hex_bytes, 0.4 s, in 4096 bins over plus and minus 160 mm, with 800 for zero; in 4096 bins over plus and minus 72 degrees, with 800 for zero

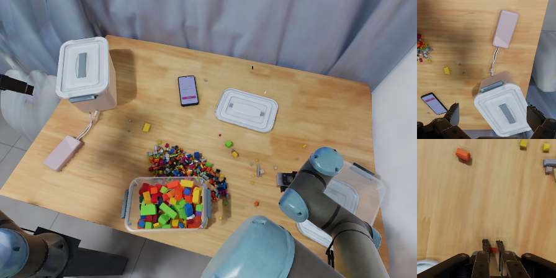R 297 882 244, 0 100 0, 9 0 100, 12. L -495 498 421, 10 90 43, -97 -1 26, 88. Camera 897, 0 88 48, 100 0 0

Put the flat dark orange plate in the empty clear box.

7F97FE6438028037FFFE9800800800800800800000
